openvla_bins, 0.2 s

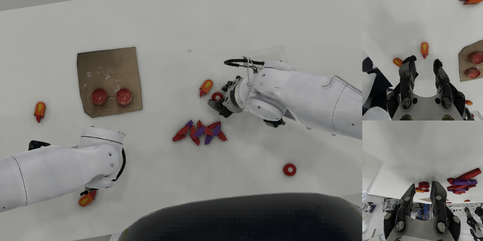R 98 -54 1100, -31 2 95, -43 89 -16, 39. L -227 93 1036, -33 11 94, 15 -98 16, 41. Camera 1088, 0 -17 -98

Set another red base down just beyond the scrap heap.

128 128 128 128 128 128 84 127 129 129 128 127 128 88
